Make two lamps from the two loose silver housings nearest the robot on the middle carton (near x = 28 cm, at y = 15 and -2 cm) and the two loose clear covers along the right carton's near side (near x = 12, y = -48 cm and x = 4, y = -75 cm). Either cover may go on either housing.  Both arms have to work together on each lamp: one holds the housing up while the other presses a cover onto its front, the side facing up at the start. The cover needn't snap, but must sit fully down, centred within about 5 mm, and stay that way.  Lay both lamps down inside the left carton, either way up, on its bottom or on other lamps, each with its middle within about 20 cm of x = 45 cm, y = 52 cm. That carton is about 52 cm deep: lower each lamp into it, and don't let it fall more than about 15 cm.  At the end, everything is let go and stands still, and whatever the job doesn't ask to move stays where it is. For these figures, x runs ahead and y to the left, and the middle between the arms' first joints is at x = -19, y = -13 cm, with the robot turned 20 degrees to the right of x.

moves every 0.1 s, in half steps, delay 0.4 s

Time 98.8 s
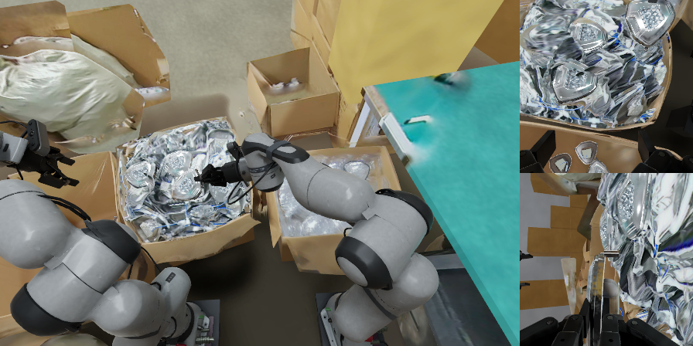C556 R438708383405530501530595504016e559631299 L353678371544587522550497413089e414628282

R566418536500524526490 L609484518516502470500
R550428531501520522490 L587484510513502478500
R554426532503520525490 L591486511513502478500
R556422532503522525490 L595484514514502476500
R567418538502524527490 L606484519516502470500
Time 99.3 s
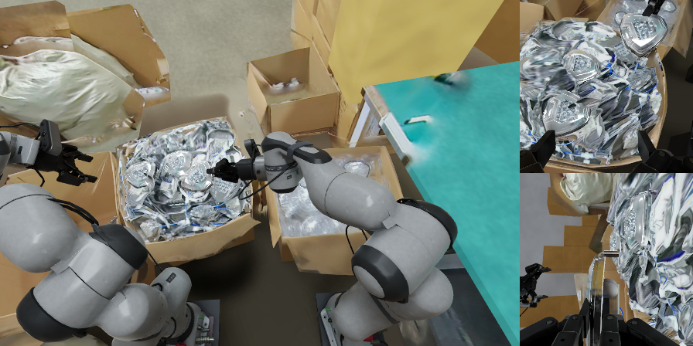C556 R449702387403523511523597500016e565629293 L366678374554580526548496412089e418628280

R552428532503520523490 L585484514514500476500
R556424534503520523490 L587484512514500476500
R560422535503522525490 L589484515516500476500
R571416540502526527490 L602484521518502472500
R556426534503520523490 L581484516515500478500
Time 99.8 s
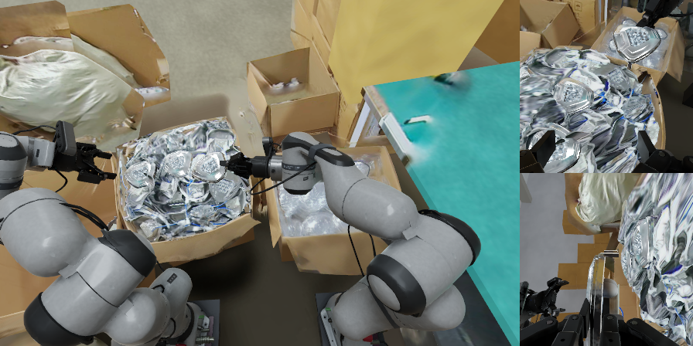C556 R462695392404514523514599498015e572628286 L382679378566569530546495411089e423628277

R560424535503522523490 L583486516517500478500
R563422537505522525490 L584486518517500478500
R573418543504526527490 L596486524520500475500
R557428536505520523490 L574488521517500482500
R552432534503518521490 L578490523517498480500
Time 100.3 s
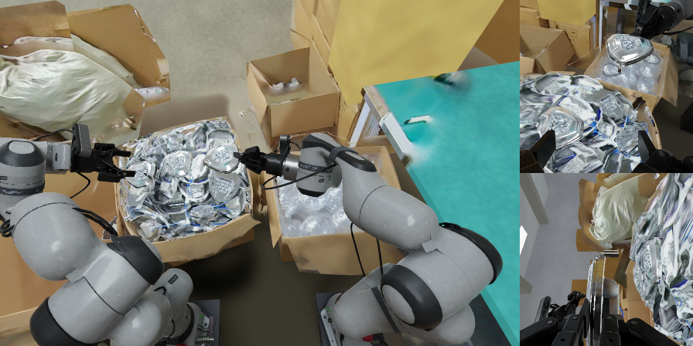C556 R472689396406508532507600496015e577628281 L394679380574559532544493410089e426628274

R546434531503518519490 L583490526519498479500
R548432533503518521490 L595490530520498475500
R536440529504516517490 L603492529520498475500
R523448525504512515490 L605494529520498473500
R511454520505508511490 L605492529520498473500
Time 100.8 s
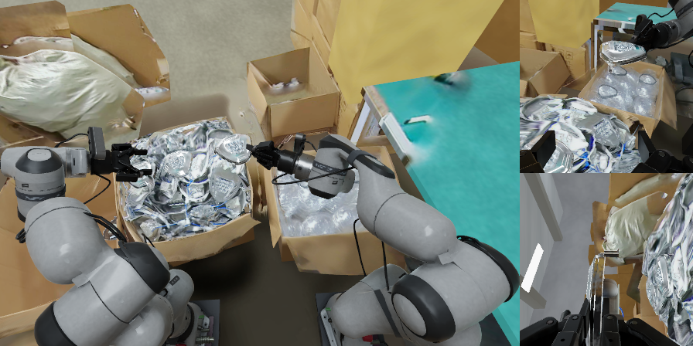C556 R483683400409500542498600496015e581629275 L410680383583544535542494409089e430629271

R505458521505506511490 L603494529520498473500
R503458521505506509490 L603492529520498473500
R503460521505506509490 L601492529520498473500
R503464521503506508490 L599492530520498475500
R500472516503504507490 L591490529520496477500
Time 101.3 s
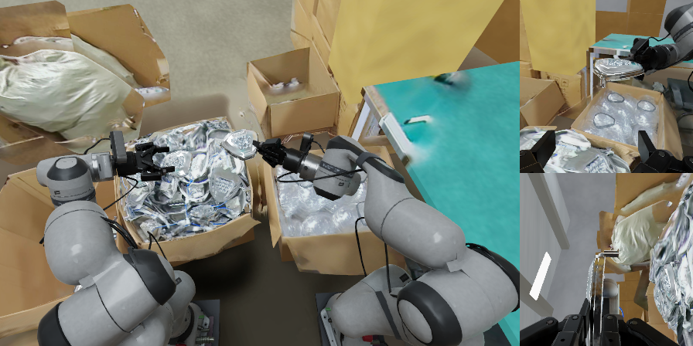C556 R487680401411497545495600496015e582629273 L428681388589526537539495408089e432629269

R498484512 L577488527517496478500
R497494508 L563486523515496480500
R495502503 L544484520512496484500
R495506503 L535484521512496488500
R496508501 L529484522510496487500
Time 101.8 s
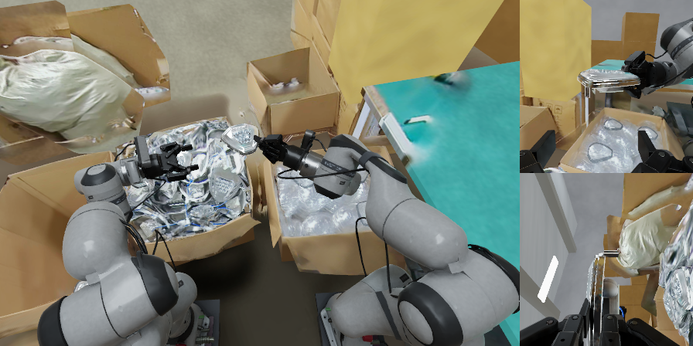C556 R488675403412492547490600498015e582629273 L444683391592510537538497407089e432629269

R496508501 L529484524510498489500
R496506501 L527484524510498489500
R498504502 L523484523510498489500
L521482523508496489500
L521482523507496491500
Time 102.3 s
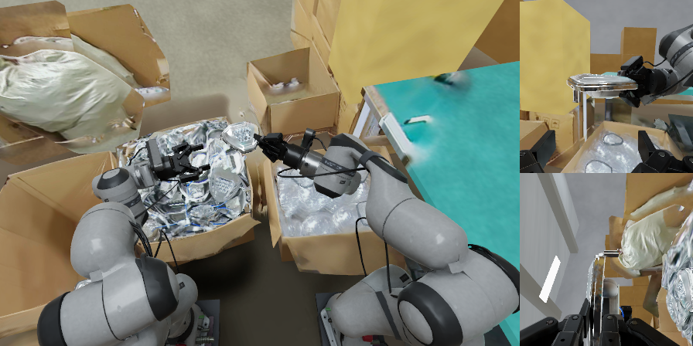C556 R488675403412492547490599498015e582629273 L451684392593503538538498407089e432629269

L519482521507496491500
L516482518507498493500
L510482518507498495500
L505480519507496495500
L503480519507496495500
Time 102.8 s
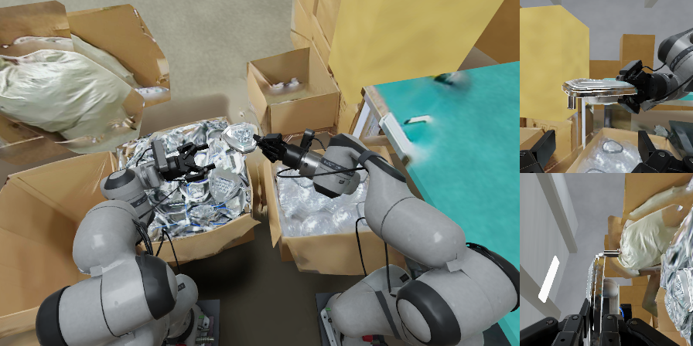C556 R487676403412492547490600498015e582629273 L455684393593498537537498407089e431629270

L503478519505496495500
L504480517505496495500
L504482515
L503488510
L501492508
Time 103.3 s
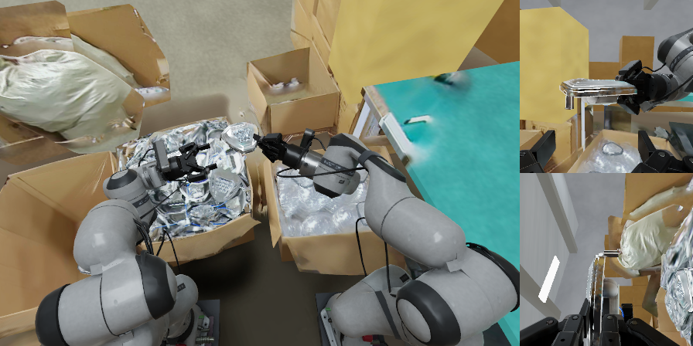C556 R487676403412492547490600498015e582629273 L456684394593497538538498407089e431629270

L499496504
L499498504
hold
hold
hold
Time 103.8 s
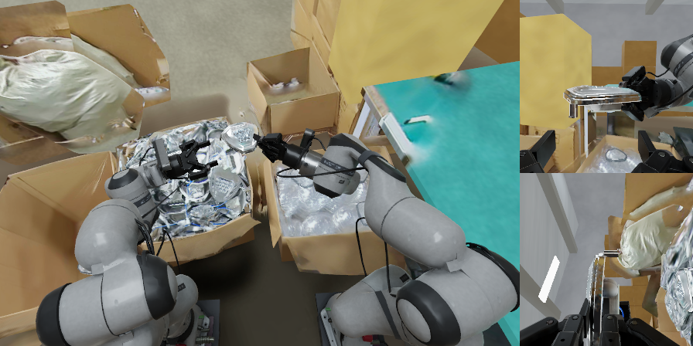C556 R487676403412492547490600498015e582629273 L456682395592495539539499408089e431629271

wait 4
L512498502502502498500
L523498505503502494500
L541496512503502490500
L554498518506502487500
L565498523507500483500
L569496528507500483500
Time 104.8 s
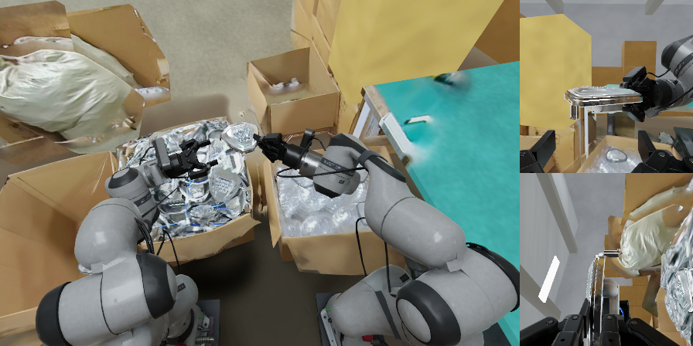C556 R487676403412492547490600498015e582629273 L458682396592493538538499408089e430629272

L550498521506500487500
L542498520506500487500
L533496521506500489500
L531494521506498489500
L530494518505498491500
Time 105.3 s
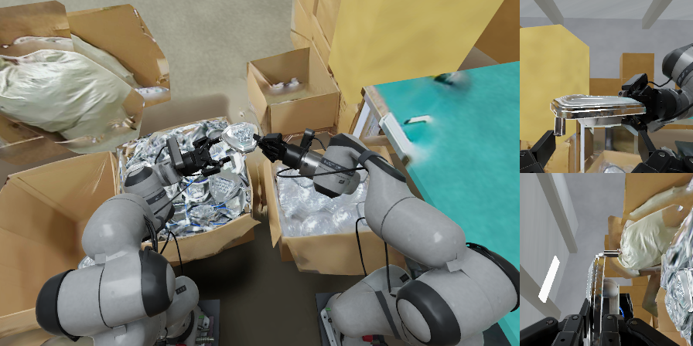C556 R487676403412492547490600498015e582629273 L470681399592484537537499407089e429628275

L520496515503498492500
L516496512503498494500
L512496512
L512496512503498496500
L515496510503500494500
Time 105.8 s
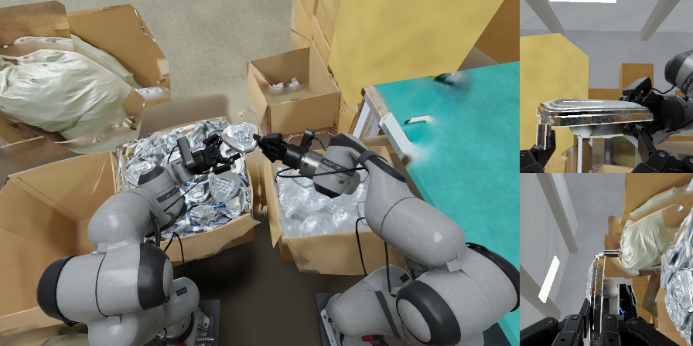C556 R487676403412492547490600498015e582629273 L476681402590477536537499407089e427628279

L515496510503500494500
L511498510
L505498507
L499496506
L497496504
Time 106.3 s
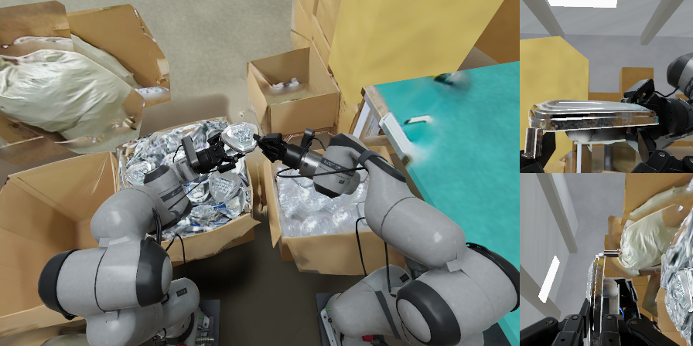C556 R487676403412492547490600498015e582629273 L480681403590475536537499407089e426628281

L497496504
L498496502
L498498502
hold
L498500500502498500460
